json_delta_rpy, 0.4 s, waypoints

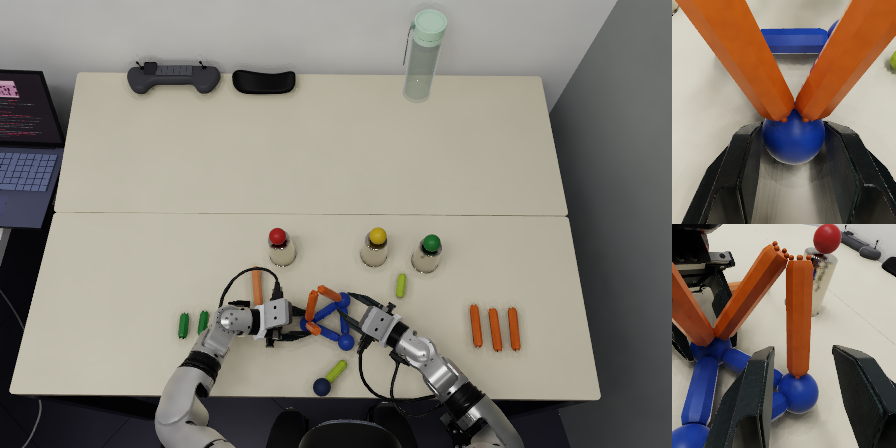R 305 -21 77, 60 78 -19, 79 -54 27, 32. L 284 62 20, 5 -87 -48, -100 -5 -1, 34. Camera 39 2 1020, 42 -1 -91, -4 -100 -1

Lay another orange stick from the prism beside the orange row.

{"right": {"position": {"x": 24.1, "y": 32.5, "z": -5.7}, "rotation": {"roll": -0.1, "pitch": -0.1, "yaw": 0.1}}, "left": {"grip": 0.00}}
